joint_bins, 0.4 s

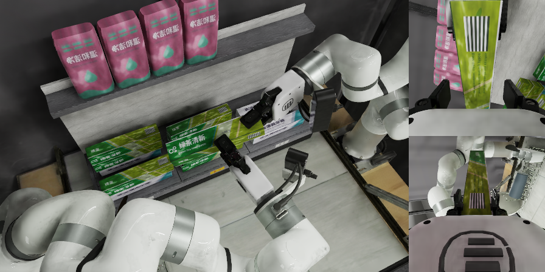R joints -17 -35 13 38 102 23 170, 15 -51 431, -23 94 -26, 5 -26 -96, 34. L joints -20 40 -15 109 83 133 -40, -3 20 411, 98 19 0, 5 -25 -97, 73. Camera -322 210 1070, 47 -21 -86, -40 -92 1

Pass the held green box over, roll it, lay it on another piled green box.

131 123 135 129 123 120 142 67 128 125 129 130 129 128 133 95
